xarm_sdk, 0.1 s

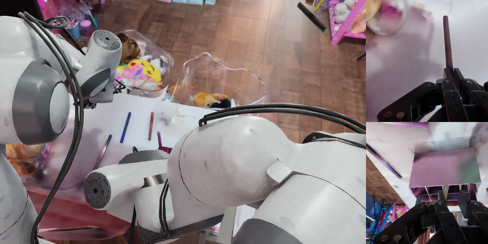R 351 106 131, 59 -15 -79, 18 98 -6, 24. L 545 399 141, 11 37 -92, 94 -33 -2, 9. Camera -89 -66 969, 60 15 -79, 24 -97 0
right.set_servo_cartesian([351.0, 106.4, 131.0, -175.9, 37.6, 172.3])
right.set_gripper_position(231)
left.set_servo_cartesian([545.0, 399.1, 140.8, -178.7, -23.0, 70.2])
left.set_gripper_position(86)

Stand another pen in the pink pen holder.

right.set_servo_cartesian([344.3, 83.2, 129.8, -177.7, 29.2, 161.2])
right.set_gripper_position(228)
left.set_servo_cartesian([528.3, 372.2, 172.9, -178.6, -15.7, 74.6])
left.set_gripper_position(1)
